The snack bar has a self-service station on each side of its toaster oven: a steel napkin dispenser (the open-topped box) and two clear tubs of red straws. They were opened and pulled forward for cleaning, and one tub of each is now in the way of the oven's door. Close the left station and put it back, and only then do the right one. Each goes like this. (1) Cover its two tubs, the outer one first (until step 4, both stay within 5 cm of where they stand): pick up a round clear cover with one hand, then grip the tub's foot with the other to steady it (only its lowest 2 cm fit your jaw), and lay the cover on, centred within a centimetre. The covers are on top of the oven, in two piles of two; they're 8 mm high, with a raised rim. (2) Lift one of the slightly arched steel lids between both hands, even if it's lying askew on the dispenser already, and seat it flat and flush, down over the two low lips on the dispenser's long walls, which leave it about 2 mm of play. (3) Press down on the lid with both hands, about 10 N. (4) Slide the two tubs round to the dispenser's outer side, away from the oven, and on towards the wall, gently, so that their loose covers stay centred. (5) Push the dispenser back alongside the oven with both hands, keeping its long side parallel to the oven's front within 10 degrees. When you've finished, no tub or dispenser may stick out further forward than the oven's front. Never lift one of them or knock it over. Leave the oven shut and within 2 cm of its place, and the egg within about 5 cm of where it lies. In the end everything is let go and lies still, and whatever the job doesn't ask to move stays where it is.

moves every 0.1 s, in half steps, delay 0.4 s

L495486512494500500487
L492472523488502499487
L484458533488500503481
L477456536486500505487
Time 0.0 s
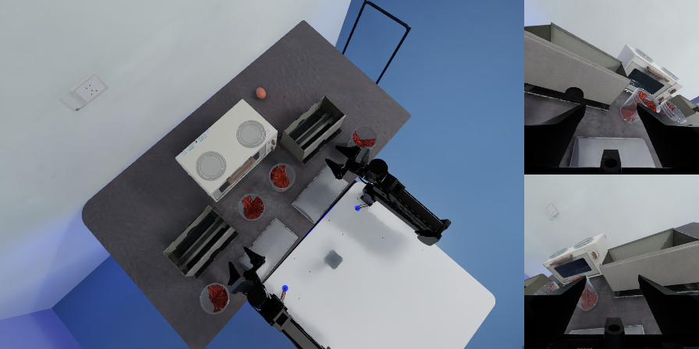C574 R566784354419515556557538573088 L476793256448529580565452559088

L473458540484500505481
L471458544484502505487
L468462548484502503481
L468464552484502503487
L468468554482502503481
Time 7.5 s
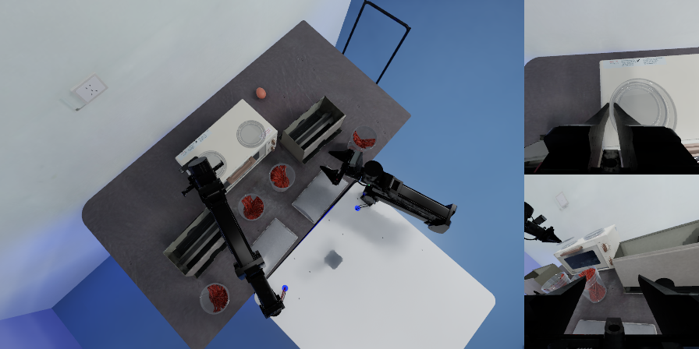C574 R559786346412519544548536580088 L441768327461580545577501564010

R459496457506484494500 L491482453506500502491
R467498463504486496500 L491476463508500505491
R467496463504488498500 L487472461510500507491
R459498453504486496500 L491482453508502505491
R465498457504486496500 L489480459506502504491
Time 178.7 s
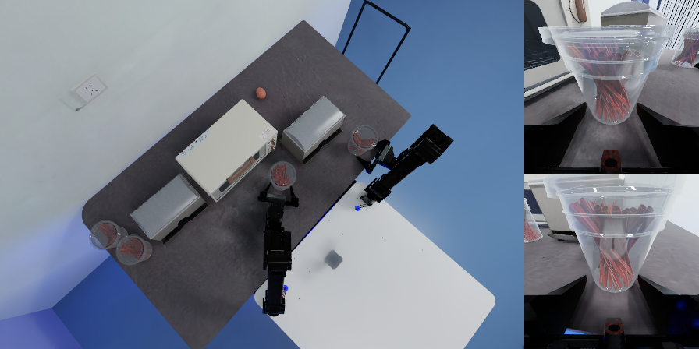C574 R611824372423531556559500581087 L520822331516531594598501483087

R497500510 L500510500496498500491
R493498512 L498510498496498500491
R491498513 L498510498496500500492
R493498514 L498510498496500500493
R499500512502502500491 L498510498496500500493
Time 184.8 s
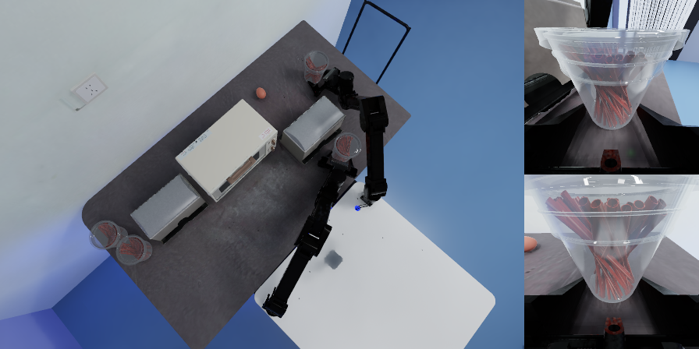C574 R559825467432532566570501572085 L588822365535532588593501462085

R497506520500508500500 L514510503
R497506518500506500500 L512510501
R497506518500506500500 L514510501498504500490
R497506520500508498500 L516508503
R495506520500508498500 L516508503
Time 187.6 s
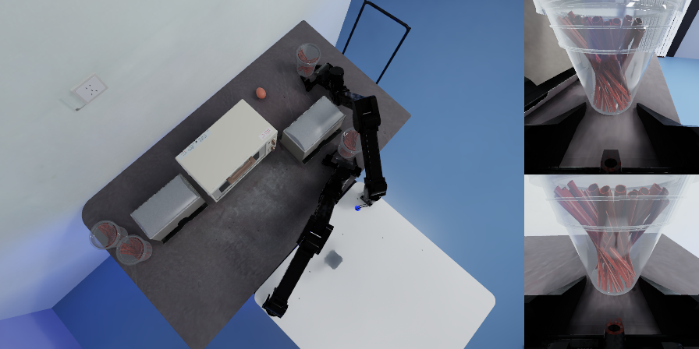C574 R555826472436533569574501568087 L592826364538534586591501460087

R548472447500488498500 L482468477508498507500
R539478459500488496500 L485476489505498508500
R537486457498488494500 L486480495507496511483
R544492447494486494500 L484480499507496515483
R540492449494484496500 L486482499507496515491
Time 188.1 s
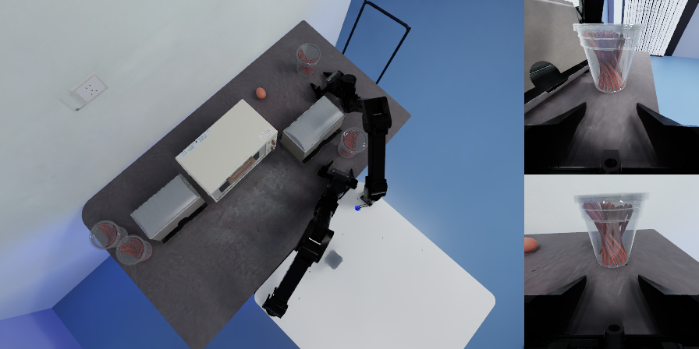C574 R566823461436534569573502568087 L587822352538534586591503459087

R542492447496484494500 L486482501507496517481
R548496441494484494500 L486484501509494519482
R544496441496482494500 L486484501507494521491
R546498441496482494500 L486484503507496521481
R545500437496482494500 L484484505507496521482
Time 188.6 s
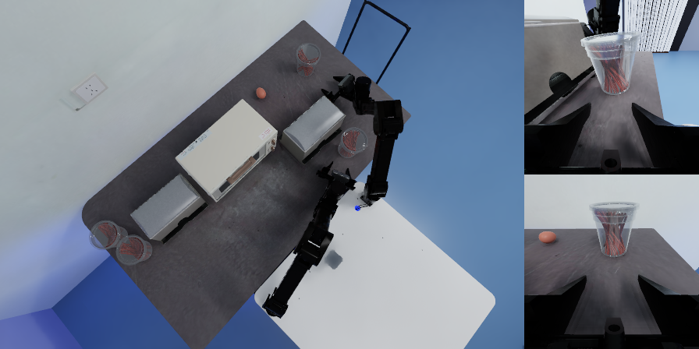C574 R578819450431538562567501574087 L584818352533533589591515461062

R545498435496482496500 L483484507508494521491
R543500433496482496500 L483484507507494521481
R543500431496482496500 L483482507506494523482
R543502431498484496500 L485482507506496523490
R539502429498486498500 L486484505506496523481
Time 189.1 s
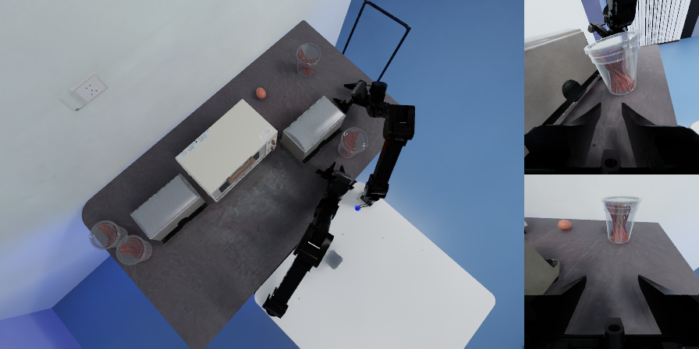C574 R590818439428542554560500580087 L581816352526532591588530464036

R538502427500486500500 L486484505504496522482
R535500428500486502500 L484484505505494520495
R534502426500488502500 L484482505505494520500
R530502424500488504500 L482484505504494522500
R528500426502490504500 L484484505504496522500
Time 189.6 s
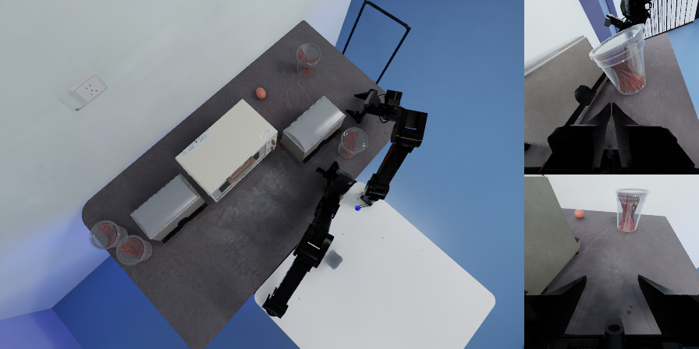C574 R602818425425547547553499585087 L578814354518532593583546468002

R524500424502490506500 L484484505504496522500
R522498423502492506500 L481484507504494522500
R519498427501494508500 L481482507503494520500
R514498425503494508500 L480482505503494520500
R512496421503494508500 L478484504502494522500
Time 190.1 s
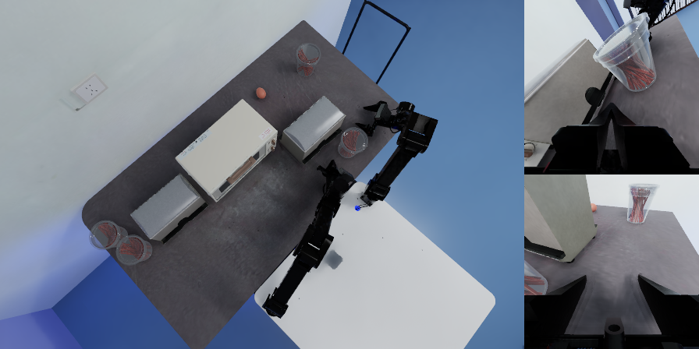C574 R612820409423547542547498588087 L574812355510531595573562472000

R510494425501494510500 L480484505503494520500
R502492424503494510500 L480484505501494520500
R496492417503494510500 L478484504500494522500
R494490421501494510500 L478484504501494520500
R486490423499492510500 L478486504500494522500
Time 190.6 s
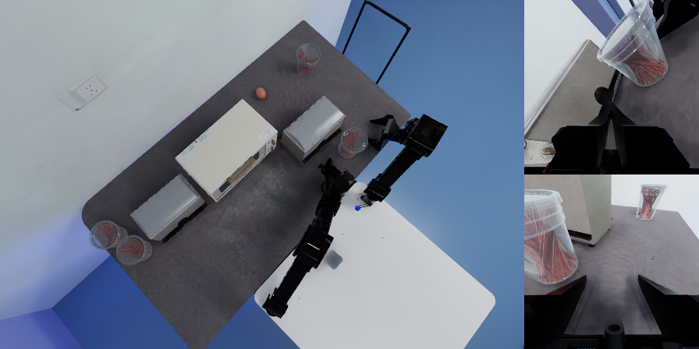C574 R619822392420545541544498590087 L571810357502530595562574476000

R478488424501492510500 L480486503500494522500
R477488430499494512500 L480486503501494520500
R483486459499496510500 L486488501499496512500
R482488467499496510500 L486488501499496512500
R480492466497498510500 L486488501499496514500
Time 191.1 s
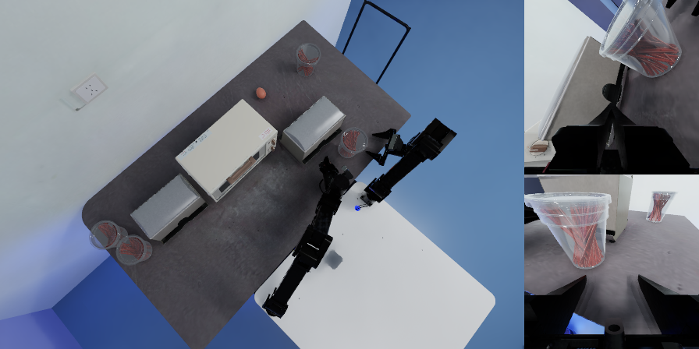C574 R618822375417540538541498591087 L567808358494529595549584477000

R479492464497498510500 L484488503501496514500
R480490470497498510500 L486490503501496512500
R484488477497498510500 L488490501501496508500
R483490487497500508500 L490490501501496508500
R480492495497500508500 L488494501499494510500
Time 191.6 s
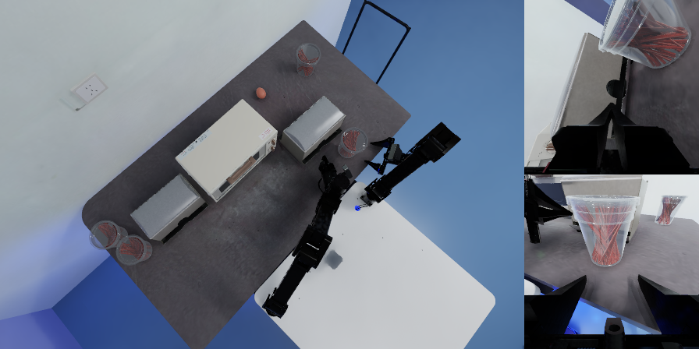C574 R616823368415537537538497592087 L565807358490529595541589477000

R478494500497500508500 L486494501499494512500
R480492505497502508500 L486498501499494514500
R482490505495504508500 L488502501499496512500
R488488501495504508500 L492502499497498508500
R492488499496504506500 L494500500
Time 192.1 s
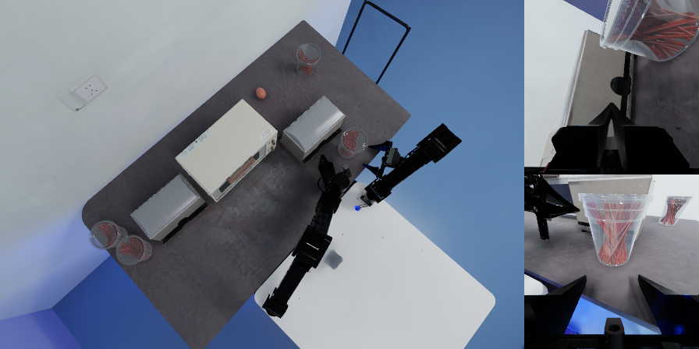C574 R614824365414536535536497593087 L562805359485527595533592479000

R492486499496504506500 L496500500
R492486499497504508500 L496498500
R492486497497504508500 L496498500
R492486497497502508500
R494490498498502506500
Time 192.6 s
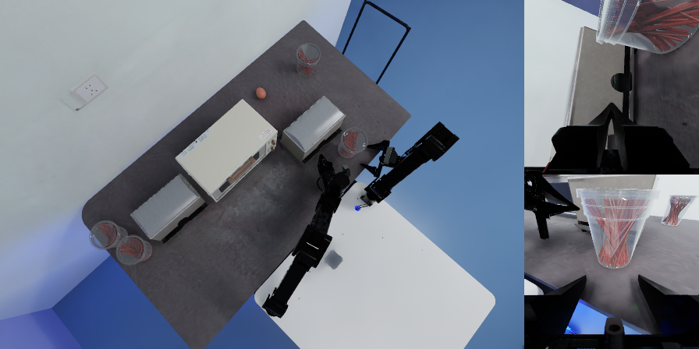C574 R612824365414536535536497593087 L561806359483527595528594478000

R496494500
R498496500
hold
hold
hold
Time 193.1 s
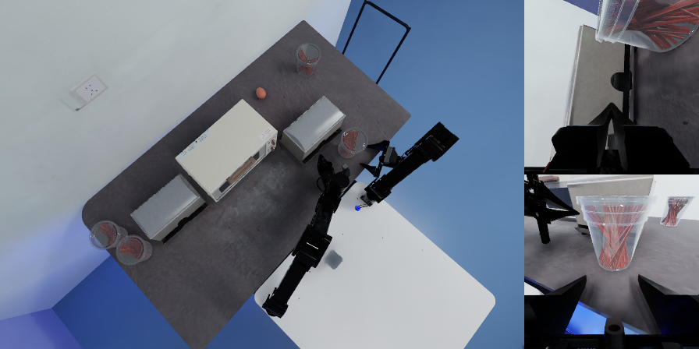C574 R611823365413534535538500593087 L561806359482528594527594478000

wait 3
R483502509
R468506520
R460510527
R464510527
R480508521
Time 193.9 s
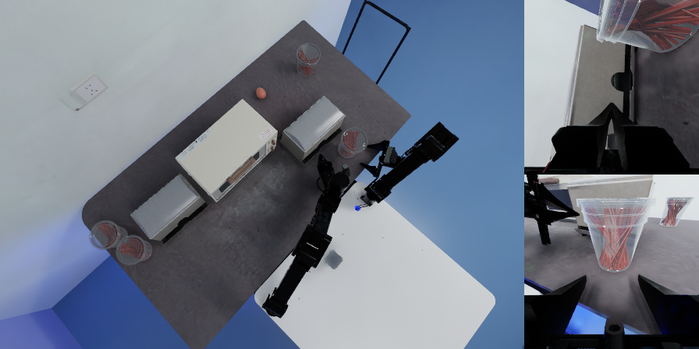C574 R610823365413534536538500592087 L561806359482528594528593478000

R483506517
R479504514
R479502514
R491502513
R491502511
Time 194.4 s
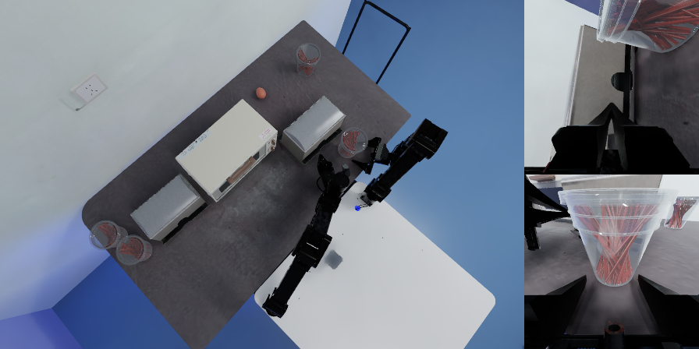C574 R602824370413534536538500593087 L561806359482528594528593478000

R489502511
R489502511
R489502513
R489500513
R491500511
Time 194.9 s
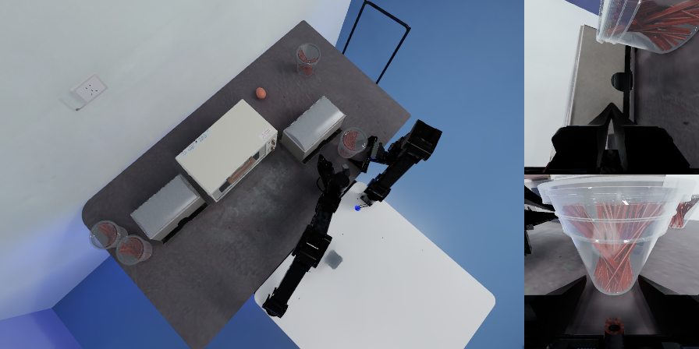C574 R598824371413534535538500593087 L561806359482528594528593478000

R497500510502502500491
R501500508502500500491
R502500506502500500493
R502500504502500500493
R502500504502500498493
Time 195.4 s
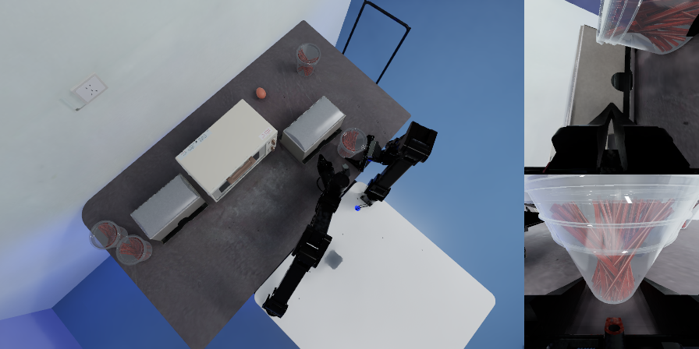C574 R596825372413534536538501592086 L561806359482528594528593478000

R502500504
hold
hold
hold
R500504500
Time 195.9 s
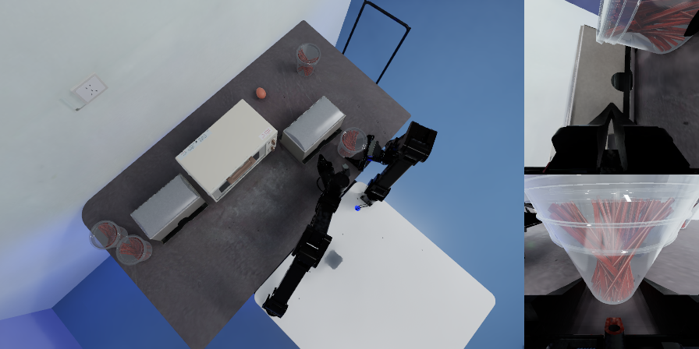C574 R596825373413534536538500592086 L561806359482528594528593478000

R500506500
R513506513500504500490
R526506524500506498490
R537506537500506496490
R543506543500508496490
R538504549500508498490
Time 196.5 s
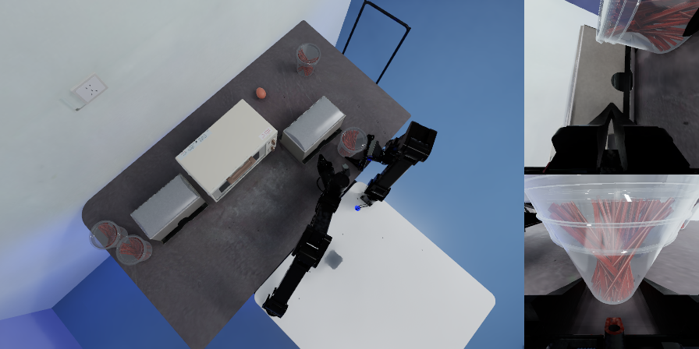C574 R596825373413533536539501592086 L561806359482528594528593478000

R534506555498506498490
R524506562
R515504567498504496490
R505504569
R501506570498502498504
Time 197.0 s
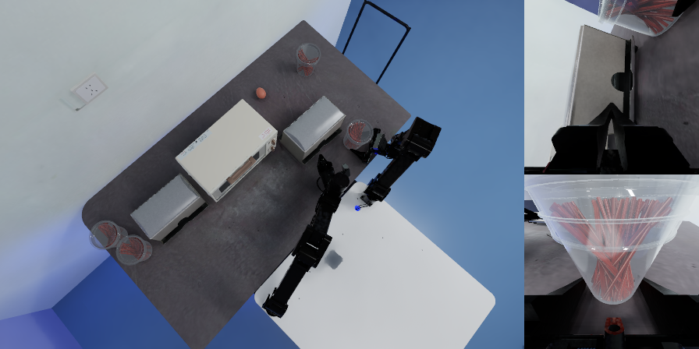C574 R605825385415532542544500590085 L561806359482528594528593478000

R489506569
R481504569498500498490
R473506568
R469506566496500496490
R463506565
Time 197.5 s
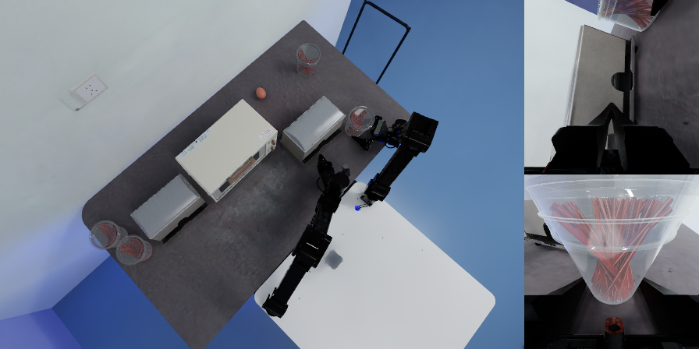C574 R605825401415532543545501589086 L561806359482528594528593478000

R459506565
R457506565
R455506565
R475506544498504498504
R473506542
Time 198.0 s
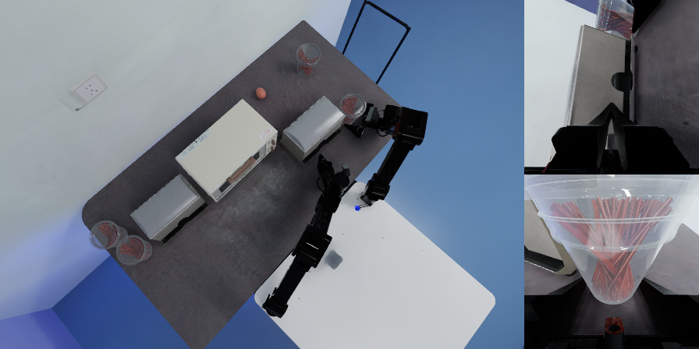C574 R597825414414533540543501590085 L561806359482528594528593478000

R462506549498504498490
R471506542498506496490
R467506542498506498490
R460506551500508498504
R473506544500508498500
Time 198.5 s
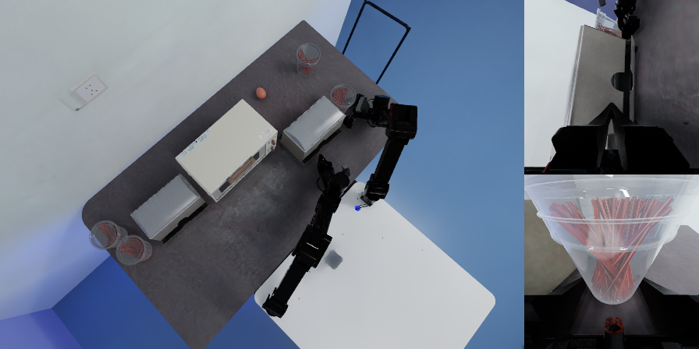C574 R586825427414533540542501591085 L561806359482528594528593478000

R465506542498508498490
R460504547498508498490
R473504542500508498490
R473506534500506498504
R476506532500506498500
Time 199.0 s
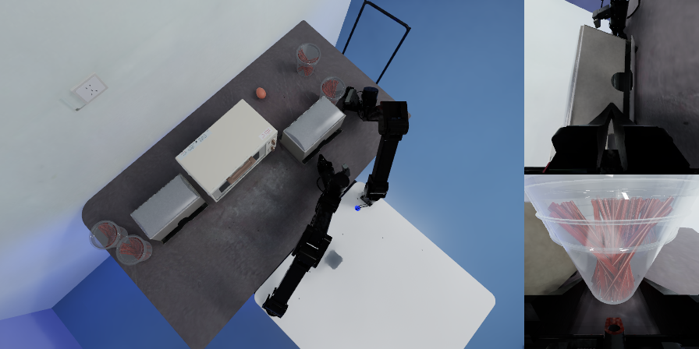C574 R576825435415534540543502590085 L561806359482528594528593478000

R478506532500508498490
R484506529500508498490
R491506519500506500504
R495506516
R493506516500506498490
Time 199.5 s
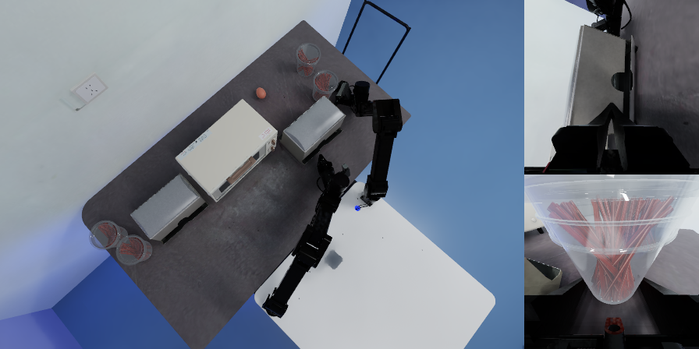C574 R569825443417535543546501589085 L561806359482528594528593478000

R493506518
R491506517500504498504
R493506518
R493506516500506500490
R495506512
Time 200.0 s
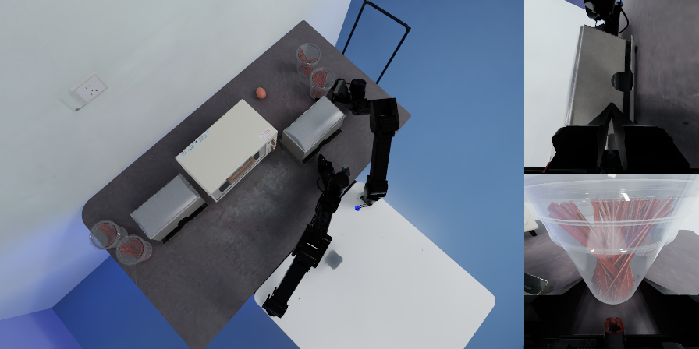C574 R566825446417535545548501588085 L561806359482528594528593478000

R499506510500504498514
R501506508
R504506506
R502504506
R502502506
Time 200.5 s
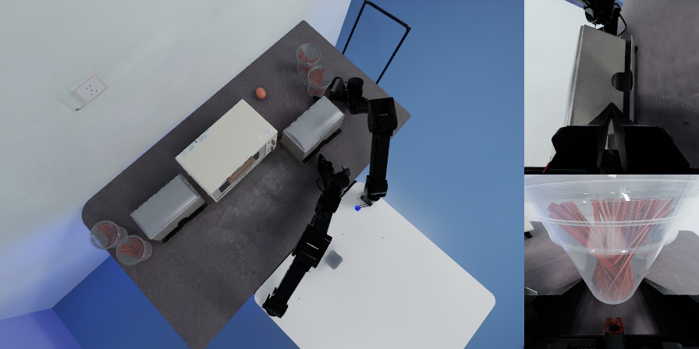C574 R564825448418534545549502587086 L561806359482528594528593478000

R502500506
R502498504
hold
hold
hold
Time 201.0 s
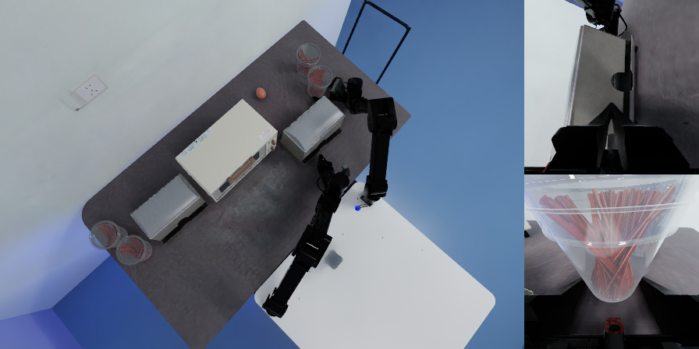C574 R564826448419536546550502587087 L561806359482528594528593478000

hold
R513500493
R525500486
R540496473
R557492466
R561486462
R561482460
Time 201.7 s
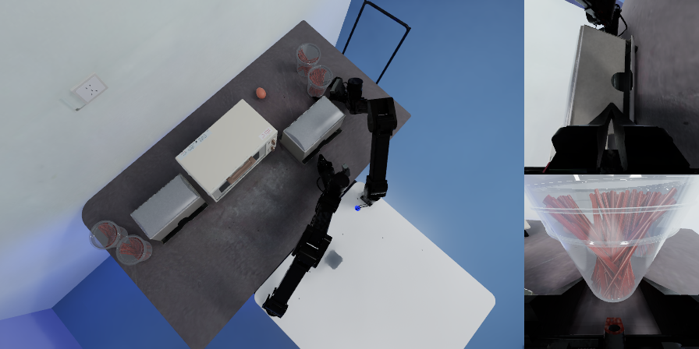C574 R566826447419536546550502587087 L561806359482528594528593478000

R552478450
R547478439498496500500
R528484450
R524486448496498498483
R529486436496498496483
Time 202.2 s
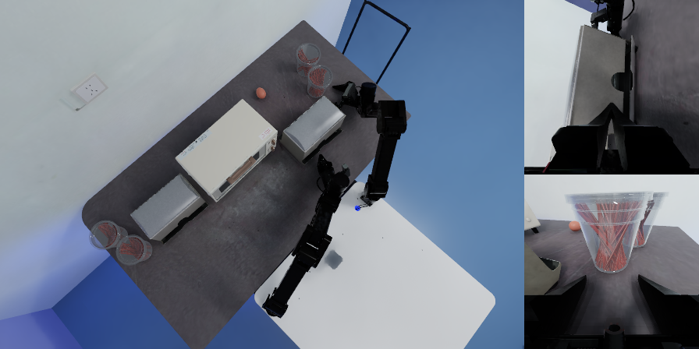C574 R581823439419535547551501586087 L561806359482528594528593478000

R527486440496498498490
R525488438496498498481
R521490427496498498482
R519488431496498498489
R517488431496498498480
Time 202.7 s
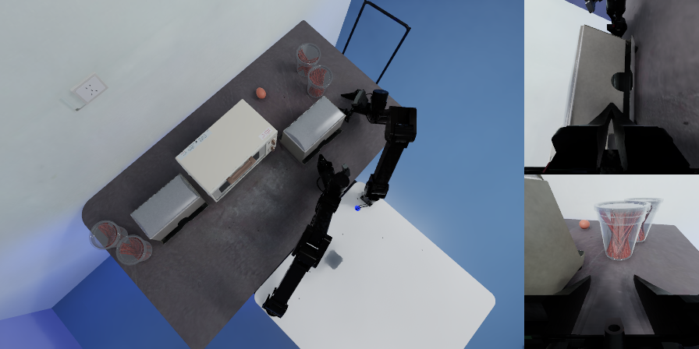C574 R588819427421538547551501586071 L561806359482528594528593478000

R514488425496498498482
R509490430496498500490
R501490428496496500481
R496490421494496498482
R493490431494496500489
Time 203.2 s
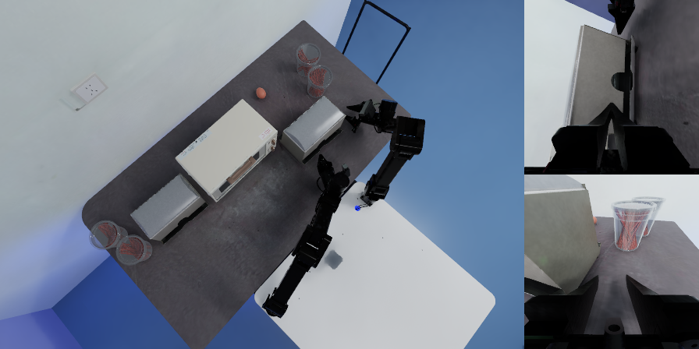C574 R594816412423542547552500585037 L561806359482528594528593478000

R481494434496498498480
R471496434496498498482
R472494442496498498494
R484496467
R484500473494500500500
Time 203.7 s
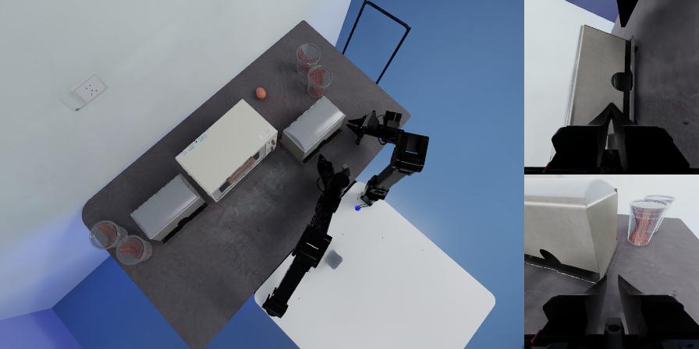C574 R594814396424546546551500586007 L561806359482528594528593478000

R480500472
R478498472496498500500
R484498477
R487498481496500500500
R487498483
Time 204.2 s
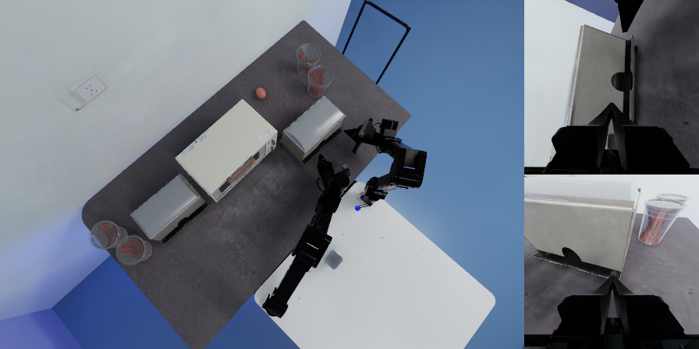C574 R589813388424548544550499587000 L561806359482528594528593478000

R487500483
R489500483
R489498485498500500500
R493498487
R497500492
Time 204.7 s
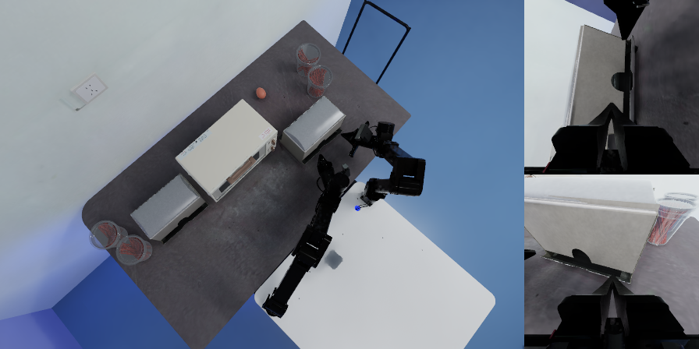C574 R585813384424549543549500587000 L561806359482528594528593478000

R498500494
R498500494
R498500494
R498500494
R498500496
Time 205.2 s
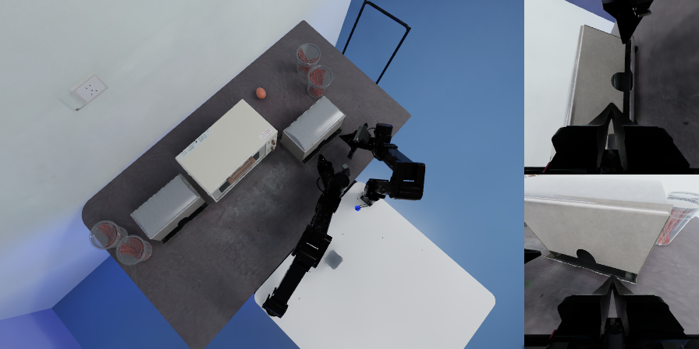C574 R584812382425550543549499587000 L561806359482528594528593478000

hold
hold
hold
R487498513 L489502513
R476498526 L478502528
R475496538 L471506538
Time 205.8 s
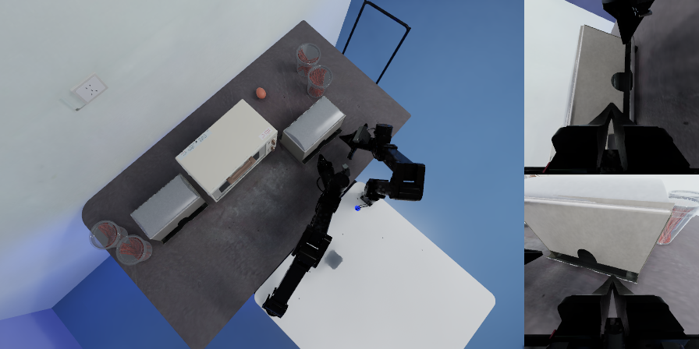C574 R584813382425550543550500587000 L561806359482528594528593478000

R477494542 L469514536
R475496542 L472514532
R473496542 L478510530
R471496544 L473508534
R467494546 L465508538
R462492549 L459508539
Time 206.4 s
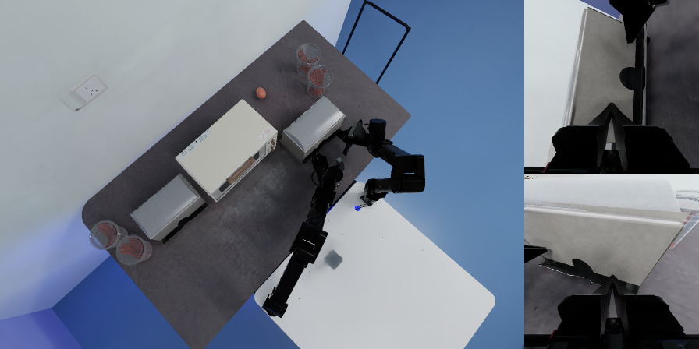C574 R578813388424550541548502587000 L554805367481527594529593479000

R462492551 L457508539
R462494551 L457510539
R462494551 L459510539
R462494549 L457510539
R462494547 L457510537
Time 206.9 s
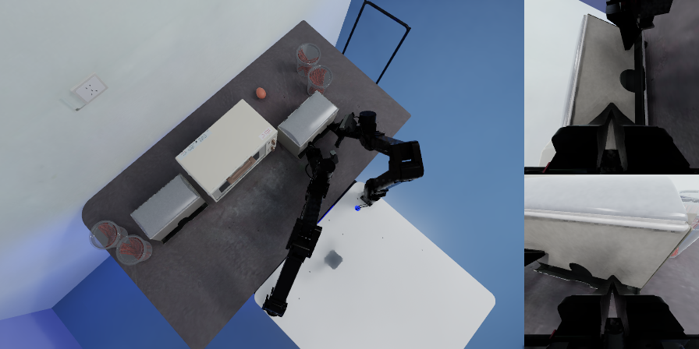C574 R569813397424551541548502587000 L548805375483527595529593479000

R465494546 L457512537
R465494546 L457512537
R465494546 L457512535
R465494544 L457512535
R480496529 L470512522
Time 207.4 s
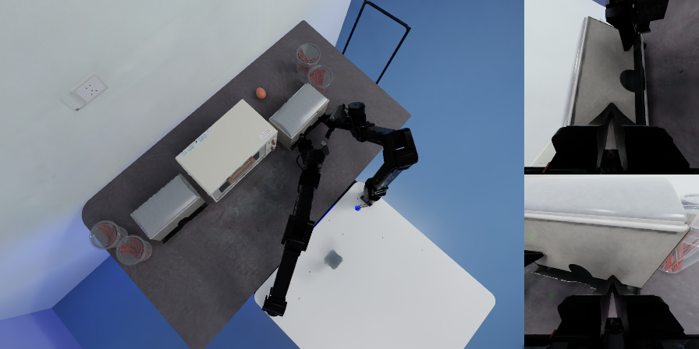C574 R561813405424551541549502587000 L540805383483527595529593479000

R482496527 L473514518
R480498529 L474514520
R478498530 L470516522
R487498519 L477516512
R491498517 L481516509
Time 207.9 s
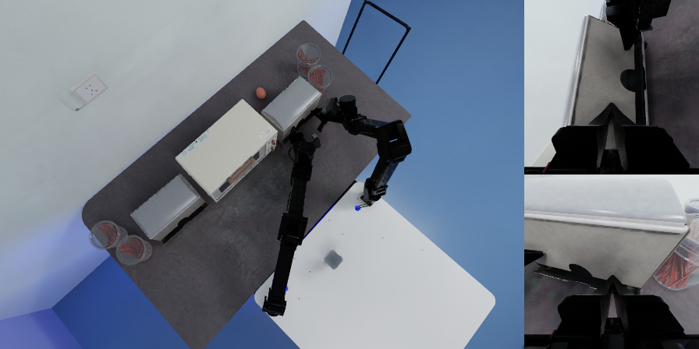C574 R554813413424551541549502587000 L532804391483527595529593479000

R489500517 L483514511
R487498519 L479514512
R489498519 L479514510
R489498519 L479516510
R489498519 L479516510
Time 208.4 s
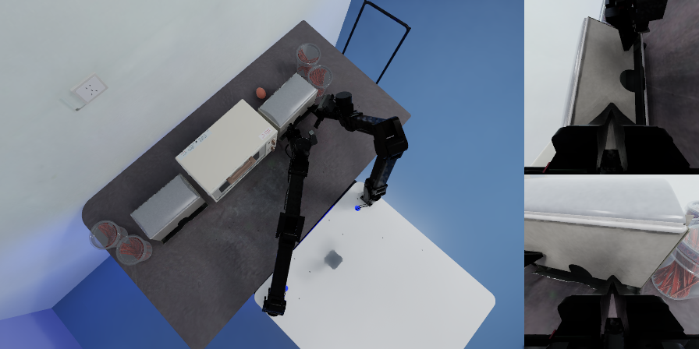C574 R550813417424551541549502587000 L529804395483527595529593478000

R493498514 L483516507
R497500510 L486516503
R499500508 L490514501
R499500508 L490514501
R499498508 L490514501
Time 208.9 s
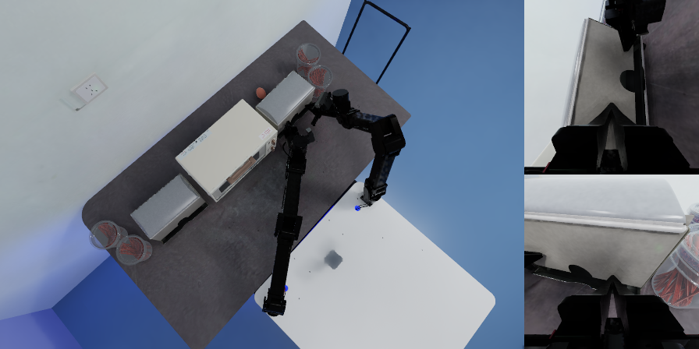C574 R547813419424551541549502587000 L527804397484527595529593478000

R499498508 L490514499
R500500506 L490512499
R500498506 L492506499
R500498504 L496502500
hold
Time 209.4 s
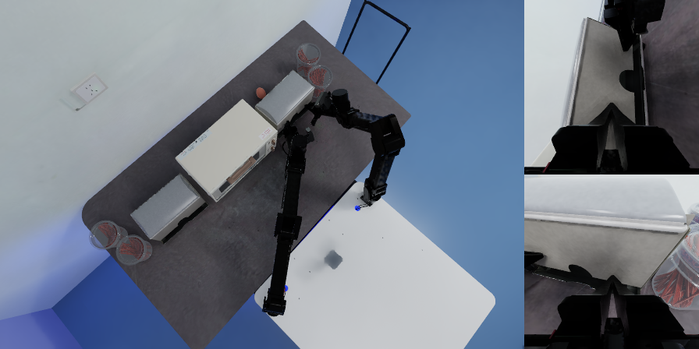C574 R547813420425551541549502587000 L526806397484528595529593478000

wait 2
R519496489 L502496478
R540492479 L507492456
R543486465 L519466453
R537484461 L529438460510504497500
R529480454496496500529 L533438460508506497529
